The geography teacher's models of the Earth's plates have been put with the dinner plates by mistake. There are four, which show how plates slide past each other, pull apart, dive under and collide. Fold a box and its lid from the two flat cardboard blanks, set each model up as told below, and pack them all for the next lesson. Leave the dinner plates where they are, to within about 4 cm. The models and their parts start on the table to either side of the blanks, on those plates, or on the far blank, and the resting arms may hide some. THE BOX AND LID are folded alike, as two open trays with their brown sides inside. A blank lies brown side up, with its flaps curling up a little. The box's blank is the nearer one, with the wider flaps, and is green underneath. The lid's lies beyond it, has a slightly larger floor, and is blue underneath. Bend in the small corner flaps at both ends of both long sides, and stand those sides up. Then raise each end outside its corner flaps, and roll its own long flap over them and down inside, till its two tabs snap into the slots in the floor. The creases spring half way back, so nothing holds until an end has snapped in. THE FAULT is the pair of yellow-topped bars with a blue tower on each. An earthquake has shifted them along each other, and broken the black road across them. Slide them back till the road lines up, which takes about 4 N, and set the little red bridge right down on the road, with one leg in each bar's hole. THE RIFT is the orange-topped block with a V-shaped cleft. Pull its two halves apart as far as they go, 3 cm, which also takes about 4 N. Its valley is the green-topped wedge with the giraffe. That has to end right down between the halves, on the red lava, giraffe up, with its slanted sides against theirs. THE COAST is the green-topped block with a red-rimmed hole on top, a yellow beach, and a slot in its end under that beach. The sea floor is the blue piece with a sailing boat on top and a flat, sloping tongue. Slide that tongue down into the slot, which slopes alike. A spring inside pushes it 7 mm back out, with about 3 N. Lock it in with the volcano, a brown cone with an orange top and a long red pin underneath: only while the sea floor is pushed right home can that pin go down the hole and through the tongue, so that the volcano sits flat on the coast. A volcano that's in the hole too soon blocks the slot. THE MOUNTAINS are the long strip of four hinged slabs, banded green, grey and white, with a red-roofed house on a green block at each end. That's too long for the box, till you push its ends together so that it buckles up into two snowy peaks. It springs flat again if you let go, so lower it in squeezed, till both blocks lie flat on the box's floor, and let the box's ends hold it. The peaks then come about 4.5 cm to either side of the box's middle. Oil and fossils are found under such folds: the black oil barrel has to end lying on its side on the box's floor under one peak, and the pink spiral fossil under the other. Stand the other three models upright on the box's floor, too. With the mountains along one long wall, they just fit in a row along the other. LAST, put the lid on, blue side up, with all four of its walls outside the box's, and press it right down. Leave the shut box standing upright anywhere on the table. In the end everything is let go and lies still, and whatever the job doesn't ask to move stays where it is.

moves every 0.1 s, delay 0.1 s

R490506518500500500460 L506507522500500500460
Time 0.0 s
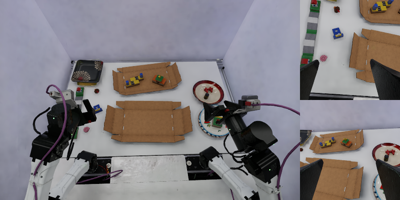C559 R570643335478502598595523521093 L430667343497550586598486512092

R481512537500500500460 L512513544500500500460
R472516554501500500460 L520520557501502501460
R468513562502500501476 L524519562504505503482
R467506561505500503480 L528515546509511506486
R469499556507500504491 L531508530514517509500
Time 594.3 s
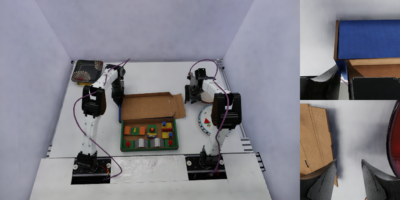C559 R568731387478594525598522503042 L458737384507596472600495507008

R499515497496500498500 L497500503502502502492
R498515497496500498500 L497500503502501502492
R499515497496500497500 L497500503502501502492
R499514497496500497500 L497500502502501502492
R499514497496500497500 L497500503502501502492
R498514497496500498500 L497500502502502502492
R498514497496500498500 L497500503502501502492
R498514497496500498500 L497500503502501502492
R499514497496500498500 L497500502502502502492
R499514497496500498500 L497500503502501502492
R499513497496500498500 L497500502502501502492
R499511497496500498500 L497500502502502502492
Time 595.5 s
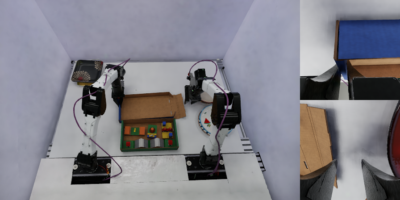C559 R568733386478594524598522503042 L458737384507596472600495507008

R499510498497500498500 L497500503502502502492
R499510498497500498500 L497500502502502502492
R499509498497500498500 L497500502502501502492
R499509498497500498500 L497500503502501502492
R499509498497500498500 L497500503502502502492
R499509498497500498500 L497500503502502502492
R499509498497500498500 L497500502502502502492
R499508498497500499500 L497500503502501502492
R500507499 L497500502502502502492
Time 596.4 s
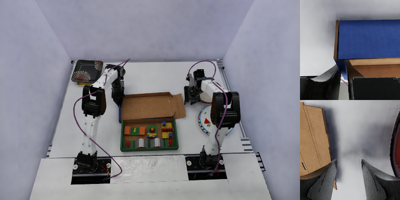C559 R568735386480595522598520504042 L458737384507596472600495507008

R500505501 L497500503502502502492
R500502501 L497500503502502502492
L497500503502502502492
L497500503502501502492
L497500503502502502492
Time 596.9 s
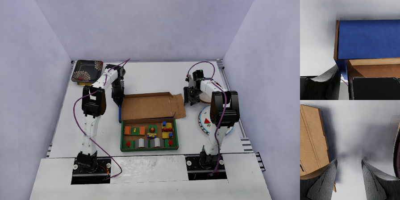C559 R568736386480596522598520503042 L458737384507596472600495508008

L497500503502502502492
L497500503502501502492
L497500503502501502492
L497500502502502502492
R494498498499500505500 L497500502502502502492
R488495497499500510500 L497500503502501502492
R485492496499500517500 L497500502502501502492
R483488496498500524500 L497500503502502502492
R480485496498499529500 L498500503
R476481496498499532500 L498500503
R473480495497498532500 L498500503
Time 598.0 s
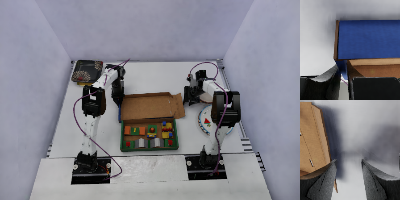C559 R565734386462590521592539502042 L458737384506596472600496507008

R472479495497498532500 L498500503
R471480494497497529500 L498500503
R472479495497498527500 L498500503
R473480496498498522500 L498500503
R475482496498499518500 L498500503
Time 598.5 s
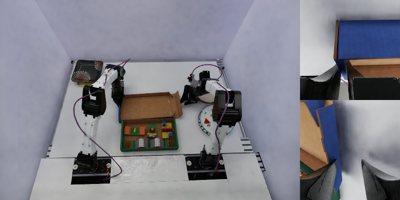C559 R557730385439577519579562502042 L458737384506596472600496507008

R475486497499500515500 L498500503
R473489497499499512500 L498500503
R471492496500499510500 L499500503
R471492497500498508500 L499500503
R473493497501499507500 L499500502
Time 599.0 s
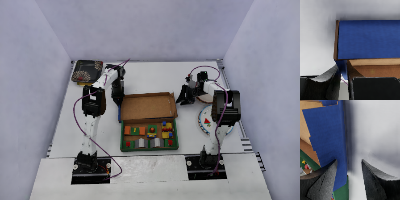C559 R550730384433572518573568499042 L457737384505596472600496507008

R475492498501499506500 L500500502
R477493498501499506500 L500500502
R479492498502499505500 L500500502
R481492498502499504500 L500500502
R482491498502499502500 L500500502
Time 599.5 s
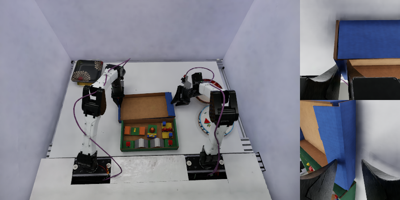C559 R543731384431570517571570499042 L457737384505596472600496507008

R487490499 L500500502
R489490499 L500500502
R491489500 L500500502
R492489500 L500500502
R491489500503500499500 L500500502
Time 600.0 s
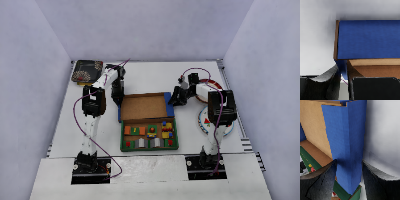C559 R539731383431570516571571499042 L457737384505596472600496507008

R490488500503500499500 L500500502
R491488501503500499500 L500500502
R492486501504499500500 L500500502
R493485501504499501500
R494485501504499502500
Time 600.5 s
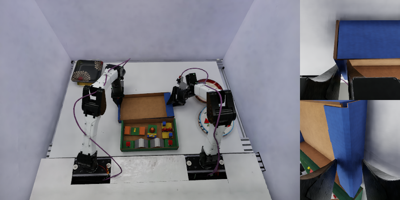C559 R538732383433573516573568498042 L457737384504596472600497507008

R494484501504499502500
R494484501504499502500
R494484501504498502500
R494484501504498502500
R494484501505498502500
R494484501504498502500
R494484501504498502500
R494484501504498503500
R494484501504498503500
R494484501504498503500
R494484501504498502500
R494484501504498502500
R494484501504498502500
R494484501504498503500
R494484501504498503500
R495485501504499503500
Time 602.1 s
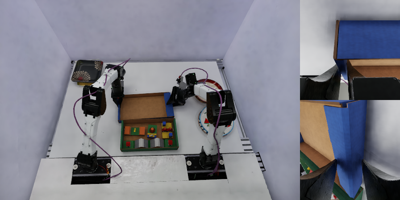C559 R538732383434573517574568498042 L457737384504596472600498507008

R495487501503499503500
R495488501503499503500 L502500501
R495489501503498503500 L502500501
R495489501503499503500 L502500501
R495489501503499503500 L502500501
R495489501503499503500 L502500501
R495492501503499500488 L502500501
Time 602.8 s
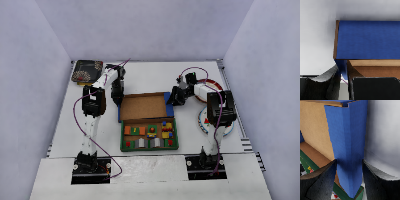C559 R537731383434573517574568498043 L457737384504596472600498507008

R495494501503499498488 L502500501
R495497501503499496491 L502500501
R493498501503498495500 L503500501
R493499501503498491500 L503500501
R494500502503499487500 L504500501
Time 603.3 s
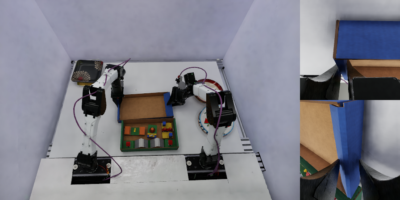C559 R537732383439578518579562499033 L456737384503596473600499506008

R495499502498497484500 L504500501
R496499504492496481500 L505500501
R497501504487495480500 L505500501
R499507503484495480500 L506500500
R500511501482495480500 L506500500
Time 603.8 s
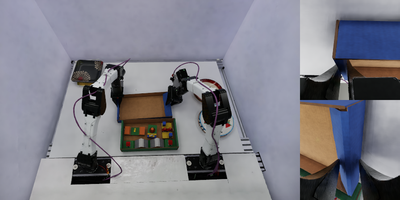C559 R535731383458590509591542500033 L455737384502596473600500506008

R501510499482494480500 L506500500500499497492
R502510498482494479500 L507500500500499497492
R502510496481494479500 L507500500500500497492
R503510495481494478500 L507500499500500496492
R504510494481494478500 L507500500500500496492
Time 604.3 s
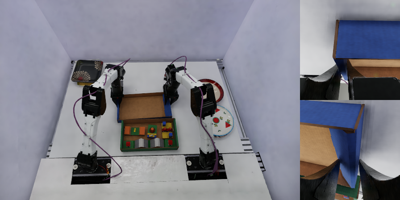C559 R534733385482598487598518501032 L455737384501596473600500506008

R504509494485496484500 L507500500500500496492
R505508493490498490500 L507500499500500496492
R505506493494500495500 L507500499500500496492
R504506494496500497500 L507500500500500496492
R504506494495500497500 L507500500500500496492
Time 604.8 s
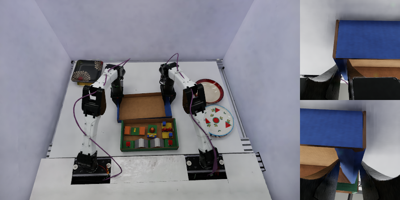C559 R534733386493598479600507504032 L455737384501596473600500506008

R504506494495500497500 L507500500500500496492
R504506495496500497500 L507500499500500496492
R504506494495500497500 L507500499500500496492
R504506494495501497500 L507500499500500496492
R504506495496501497500 L507500500500500496492
R504506495496500497500 L507500500500500496492
R504506495496500497500 L507500499500500496492
R504506495495501497500 L507500499500500496492
R504506495495501497500 L507500499500500496492
R504506495496500497500 L507500499500500496492
R504506495496500497500 L507500499500500496492
R504506495496500497500 L507500500500500496492
R504506495495501497500 L507500500500500496492
R504506495495501497500 L507500499500500496492
R504506495496500497500 L507500499500500496492
R504506495496500497500 L507500499500500496492
R504506495496501497500 L507500500500500496492
R504506495496501497500 L507500499500500496492
R504506495496501497500 L507500499500500496492
R504506495496500497500 L507500499500500496492
R507506495496501496468 L507500499500500496492
R510505495496501494468 L507500499500500496492
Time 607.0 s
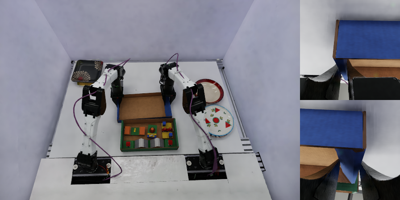C559 R535733385496598478600505504022 L455737384501596473600501506008

R509503496497501494479 L508500500500500496492
R504503497497499497493 L509500499500499496492
R503503497497499497493 L509500499500499496492
R503503497497499498493 L509500499500499496492
R503503497497499498493 L509500499500499495492
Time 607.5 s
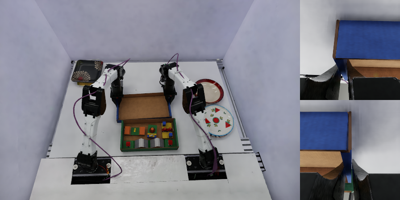C559 R536733385499597478600501502008 L455737384500596473600501506008

R504503497497499498493 L510500499500499495492
R503503497497499498493 L510500499500499495492
R503503497497499498493 L509500499500499496492
R503503497497499499493 L509500499500499496492
R503503497498499499493 L509500499500499496492
R503503497498499499493 L509500499500499495492
